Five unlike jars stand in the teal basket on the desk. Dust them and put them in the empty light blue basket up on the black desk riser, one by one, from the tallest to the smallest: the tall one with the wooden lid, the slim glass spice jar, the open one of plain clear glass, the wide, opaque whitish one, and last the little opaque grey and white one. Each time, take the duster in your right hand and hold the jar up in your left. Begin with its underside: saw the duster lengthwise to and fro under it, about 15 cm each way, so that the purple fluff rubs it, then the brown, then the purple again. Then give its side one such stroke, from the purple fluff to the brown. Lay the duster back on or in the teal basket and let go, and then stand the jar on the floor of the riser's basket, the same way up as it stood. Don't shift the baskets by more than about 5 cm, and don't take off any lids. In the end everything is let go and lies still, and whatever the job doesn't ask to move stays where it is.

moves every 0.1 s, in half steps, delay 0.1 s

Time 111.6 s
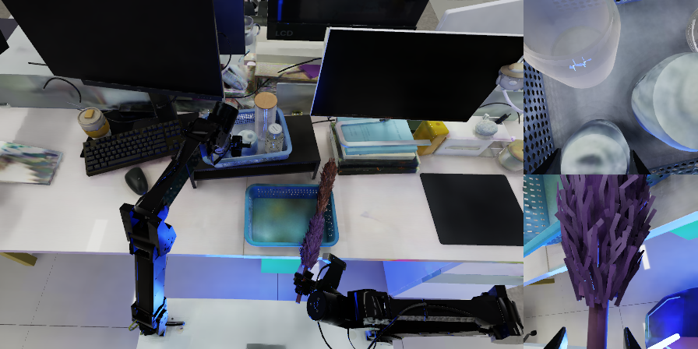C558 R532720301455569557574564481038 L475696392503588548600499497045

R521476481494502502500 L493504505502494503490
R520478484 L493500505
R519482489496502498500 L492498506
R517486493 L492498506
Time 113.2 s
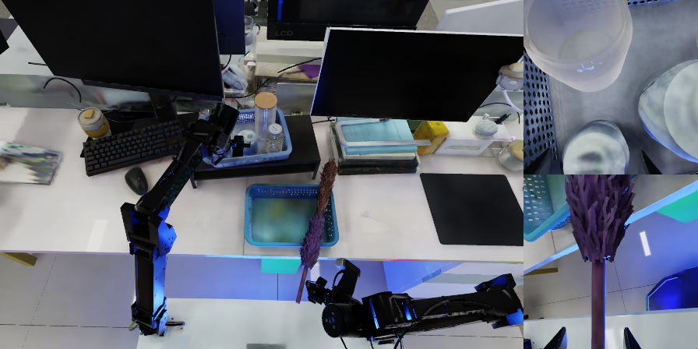C558 R537712295454571552573565476038 L474696393500587550600500500059

hold
hold
hold
hold
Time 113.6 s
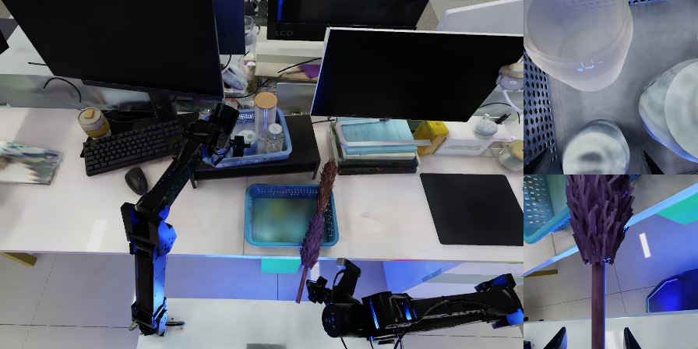C558 R538712295454571553573565476038 L474697393500587549600500500059

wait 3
R504494495 L502488492502502499500
R508488490 L501476484504504499500
R516478484 L499452471509508499500
R521474481 L501436463513510498500
R520476484 L501438463516512499500
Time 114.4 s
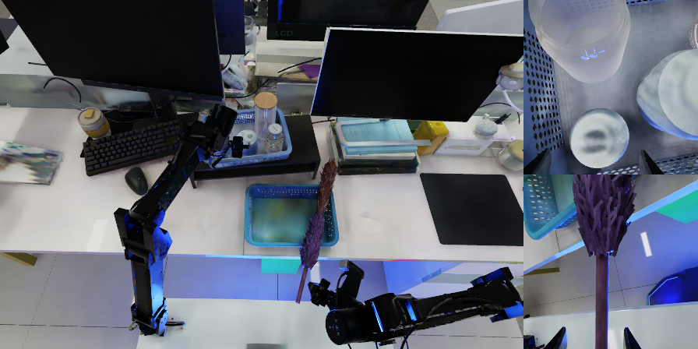C558 R539708292453571552572565477038 L473690388502585553600499497059

R518484490 L497440463518514497500
R514490493 L490442461519516499500
R511492495 L489436459522518497500
R508496497 L495454475515512497500
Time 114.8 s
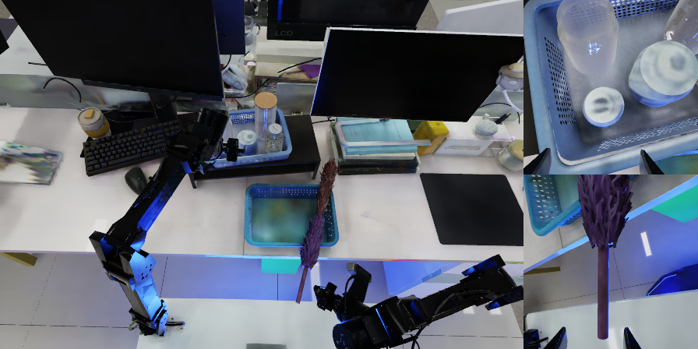C558 R542705290453571552572565477038 L471678380508578563599499489059

R506498501 L492458474517514496500
L486462469518516497500
L483454468520516498500
L488462472519514496500
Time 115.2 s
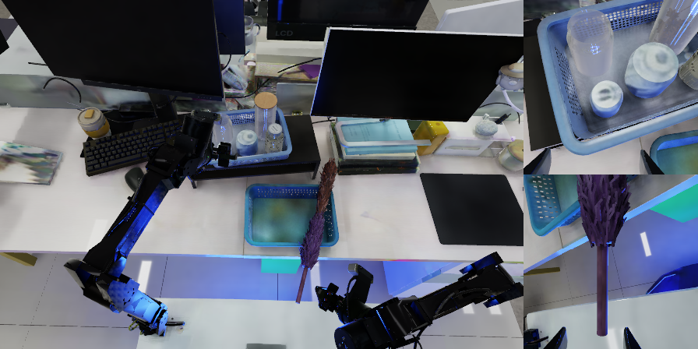C558 R542705290453571553572565476038 L468670374515570570598498481059

L491484472513514498500
L492490474510512498500
L496488481510510498500
L497490485509508499500
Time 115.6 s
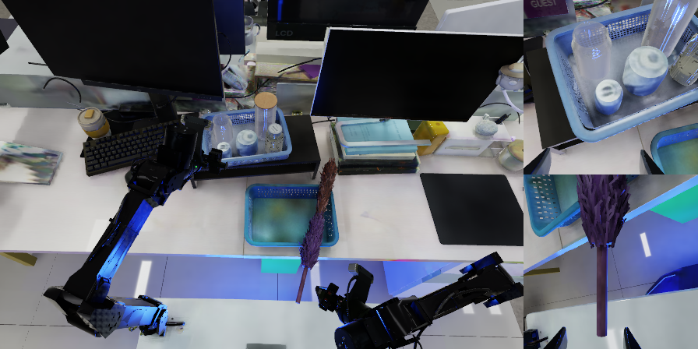C558 R542705290454571553572565476038 L465667369519564574597499476059

L502494492504506499500
L501498494503506501500
L502502492503506501500
L499504488504506499500
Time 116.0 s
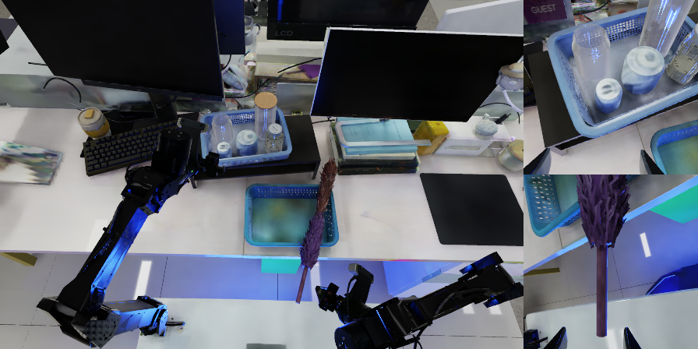C558 R542705290454571553572565477038 L464667367521563575597499474059

L499502488504506499500
L502500492504504499500
L503500498
hold
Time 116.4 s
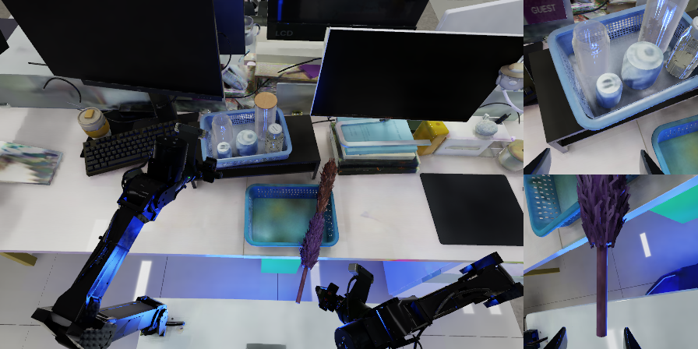C558 R542705290454571553572565477038 L464668365522561576596500473059

L504500502
L504500502
L504498502
hold
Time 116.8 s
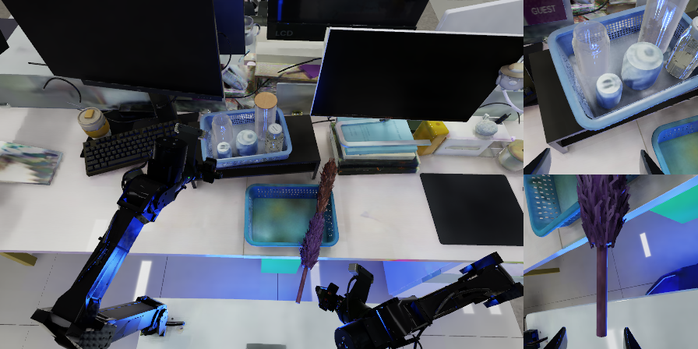C558 R542705290454571553572565477038 L464668365522561576596500473059

hold
hold
hold
hold
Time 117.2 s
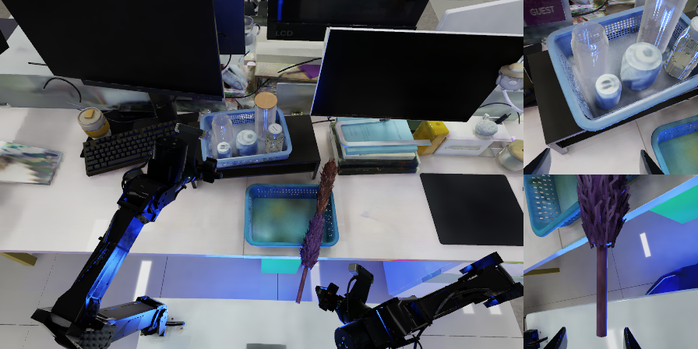C558 R542705290454571553572565477038 L464668365522561576596500472059

hold
hold
hold
hold
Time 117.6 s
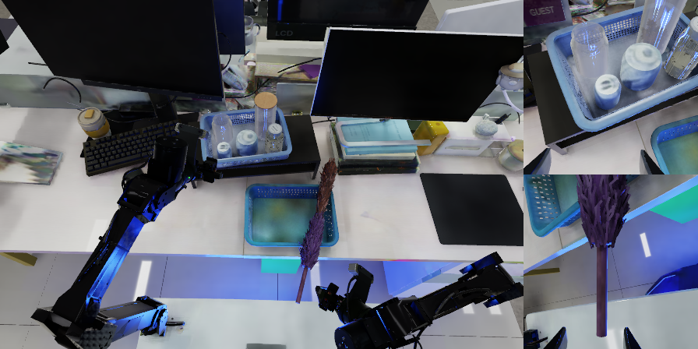C558 R542705290454571553572565477038 L464668365522561576596500472059

hold
hold
hold
hold
